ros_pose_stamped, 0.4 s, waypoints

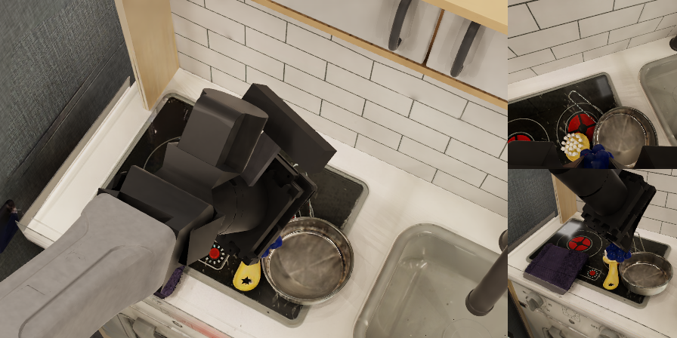R 360 -36 76, 59 -24 -77, -35 -94 3, 26. Camera 84 -177 828, 40 21 -89, 48 -88 0
pose: {position: {x: 0.3604, y: -0.0358, z: 0.0765}, orientation: {x: 0.928, y: -0.161, z: 0.328, w: 0.072}}
gripper: {position: 0.0257}

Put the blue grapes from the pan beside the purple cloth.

pose: {position: {x: 0.3993, y: 0.0258, z: 0.0795}, orientation: {x: 0.933, y: -0.086, z: 0.349, w: 0.037}}
gripper: {position: 0.0000}
